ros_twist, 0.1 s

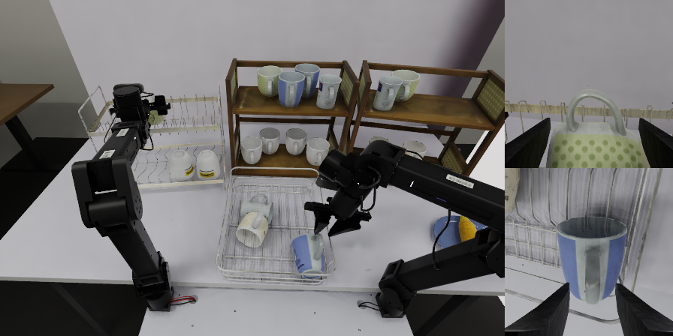R 99 -119 139, -4 30 -95, 6 -95 -30, 38. L 474 415 310, 97 20 -9, 20 -98 -2, 75. Camera -322 50 704, 76 2 -65, 2 -100 0

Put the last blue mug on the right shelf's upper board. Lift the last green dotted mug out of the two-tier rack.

right_twist: {linear: {x: -0.002, y: 0.016, z: -0.051}, angular: {x: 0.00, y: 0.00, z: 0.00}}
right_gripper: {position: 0.038}
left_twist: {linear: {x: 0.064, y: 0.015, z: -0.001}, angular: {x: 0.00, y: 0.00, z: 0.00}}
left_gripper: {position: 0.074}
